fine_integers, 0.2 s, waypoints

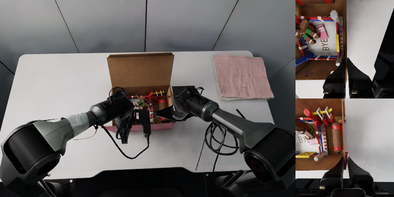R 261 -140 98, 9 1 -100, 2 -100 -1, 11. L 232 57 91, 0 1 -100, -100 -4 0, 2. Camera 6 3 859, 41 -5 -91, -4 -100 3
26102,-14014,9812,-31314,-317,-1350,1070,23186,5740,9098,-22541,21729,88,247

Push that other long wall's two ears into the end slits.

26352,-13727,9910,-31393,-551,-1364,0,23163,5541,8699,-22710,21735,46,77
